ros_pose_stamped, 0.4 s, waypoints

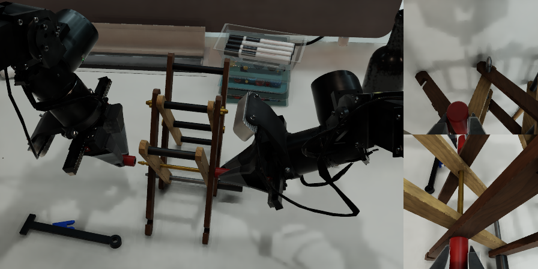R 440 -50 103, 4 87 -48, 99 -8 -6, 16. L 452 113 110, 9 -40 -91, 99 -7 13, 15. Camera -28 -56 625, 72 7 -69, 10 -100 0
right_pose: {position: {x: 0.4401, y: -0.0501, z: 0.1027}, orientation: {x: -0.643, y: -0.573, z: -0.355, w: 0.364}}
right_gripper: {position: 0.0157}
left_pose: {position: {x: 0.4520, y: 0.1133, z: 0.1100}, orientation: {x: 0.725, y: 0.655, z: -0.104, w: 0.185}}
left_gripper: {position: 0.0154}

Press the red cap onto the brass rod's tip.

right_pose: {position: {x: 0.4400, y: -0.0502, z: 0.1025}, orientation: {x: -0.643, y: -0.573, z: -0.355, w: 0.364}}
right_gripper: {position: 0.0000}
left_pose: {position: {x: 0.4511, y: 0.1063, z: 0.1106}, orientation: {x: 0.725, y: 0.655, z: -0.102, w: 0.185}}
left_gripper: {position: 0.0000}
